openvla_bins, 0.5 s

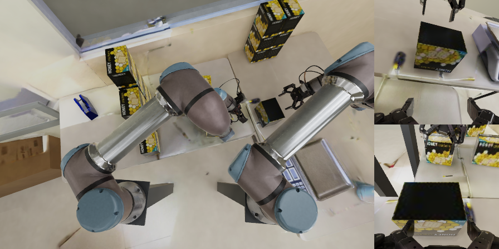R 585 -134 1101, -59 41 69, -28 -91 30, 88. L 342 -60 1092, 64 28 71, 24 81 -53, 88. Camera 1175, -4 -29 -96

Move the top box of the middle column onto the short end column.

116 124 118 128 128 128 255 107 126 118 131 126 131 255
